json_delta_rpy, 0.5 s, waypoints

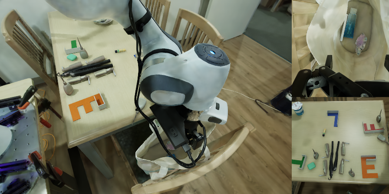R 581 -281 69, -1 -1 -100, 6 100 -1, 86. Camera 353 -426 584, 31 54 -78, 87 -50 0

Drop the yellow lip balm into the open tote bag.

{"arm": {"position": {"x": 6.6, "y": 84.4, "z": 31.6}, "rotation": {"roll": 2.2, "pitch": -0.3, "yaw": -1.2}}}
